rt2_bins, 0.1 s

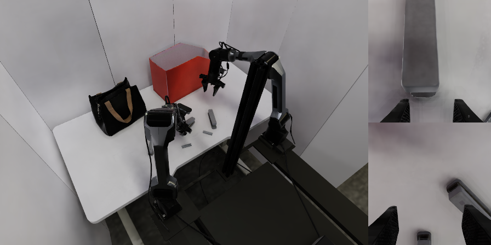R 366 -190 119, -5 14 -99, -93 -37 -1, 51. L 270 57 55, 9 -30 -95, -94 -35 2, 33. Camera -331 437 992, 53 -35 -78, -55 -84 0

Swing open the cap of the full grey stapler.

0 128 128 128 128 128 128 129 129 126 130 123 127 128 234
